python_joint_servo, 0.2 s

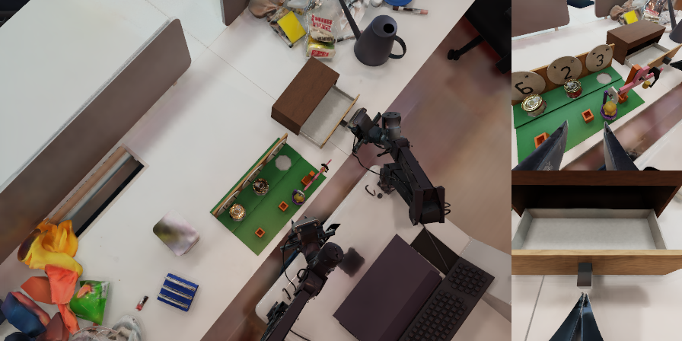R joints -40 48 13 -14 -35 -32, 227 -371 44, 76 7 -65, 8 -100 -1, 0. L joints -85 59 40 -21 -47 -30, 153 39 191, 76 -46 -46, -52 -85 0, 37. Camera 152 249 1498, 16 -18 -97, -76 -65 0
right.servo_j([-0.700, 0.831, 0.221, -0.237, -0.606, -0.561])
right.gripper.move(0.000)
left.servo_j([-1.481, 1.027, 0.699, -0.365, -0.820, -0.522])
left.gripper.move(0.037)

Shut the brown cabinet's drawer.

right.servo_j([-0.633, 0.904, 0.243, -0.142, -0.557, -0.498])
